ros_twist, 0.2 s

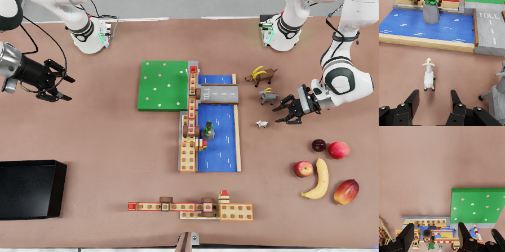R 462 -404 333, -1 48 -88, -100 0 1, 68. L 465 422 72, 7 -71 -70, -99 -12 2, 50. Camera 855 34 1047, -33 -1 -94, 0 100 -2

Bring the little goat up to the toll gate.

right_twist: {linear: {x: 0.000, y: 0.000, z: 0.000}, angular: {x: 0.00, y: 0.00, z: 0.00}}
right_gripper: {position: 0.068}
left_twist: {linear: {x: 0.002, y: -0.016, z: -0.017}, angular: {x: -0.01, y: -0.03, z: 0.03}}
left_gripper: {position: 0.050}
